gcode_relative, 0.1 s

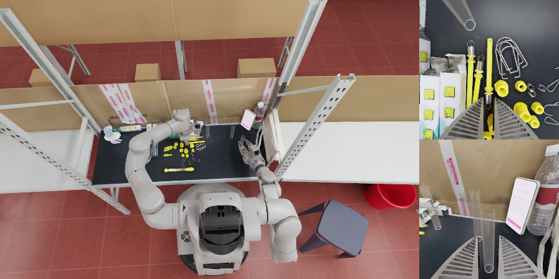R 510 -194 91, 87 24 -42, 26 -97 -1, 32. L 563 150 22, 5 0 -100, -100 -8 -5, 15. Camera -173 45 1453, 46 -2 -89, -5 -100 0

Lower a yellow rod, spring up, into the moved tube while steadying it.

T1 G91 G1 X2.6 Y0.8 Z-1.5 A0.0 B0.0 C0.0 S33.1
T2 G91 G1 X0.5 Y0.0 Z-1.5 A0.0 B0.0 C0.0 S15.0
